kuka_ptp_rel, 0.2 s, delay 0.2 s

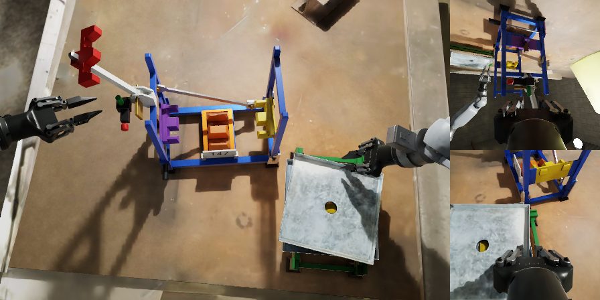R joints -135 -48 57 84 68 2 -39, 503 -220 100, 8 50 -86, 99 -15 1, 25. L joints -88 10 129 -85 116 -1 -63, 504 360 337, 51 -81 -31, 85 52 4, 30. Camera 156 56 1149, 32 3 -95, 8 -100 0

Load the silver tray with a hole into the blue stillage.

R: PTP_REL {A1 -0.81, A2 -0.42, A3 0.26, A4 -0.33, A5 0.09, A6 0.10, A7 0.51}
R: GRIP(23.8)
L: GRIP(31.1)
